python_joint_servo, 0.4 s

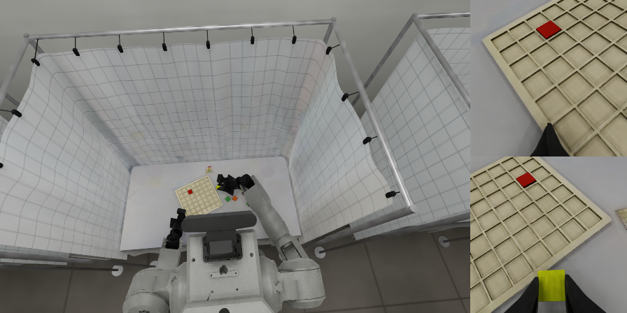R joints -4 -15 24 94 17 -26 61, 493 31 48, 14 75 -64, 97 -23 -6, 22. L joints -39 14 -1 -118 -1 26 7, 357 239 19, 78 -13 -62, -24 -96 -11, 0. Camera 37 -30 1355, 44 -3 -90, -7 -100 0
right.servo_j([-0.072, -0.264, 0.425, 1.634, 0.303, -0.461, 1.068])
right.gripper.move(0.022)
left.servo_j([-0.674, 0.241, -0.014, -2.056, -0.009, 0.449, 0.119])
left.gripper.move(0.000)

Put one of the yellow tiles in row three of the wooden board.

right.servo_j([-0.201, -0.245, 0.560, 1.541, 0.347, -0.401, 1.170])
right.gripper.move(0.016)
